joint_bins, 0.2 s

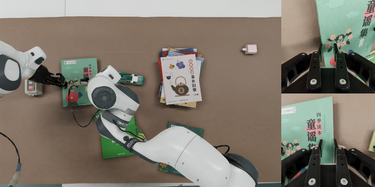R joints 33 56 18 -63 -26 143 60, 616 217 35, 34 30 -89, 4 -95 -31, 26. L joints -2 25 1 -102 -22 112 16, 592 367 43, -21 -35 -91, 0 -93 36, 26. Camera 455 11 861, 11 0 -99, -1 -100 0

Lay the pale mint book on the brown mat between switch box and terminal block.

127 129 128 127 128 131 128 77 128 132 127 130 127 130 129 76
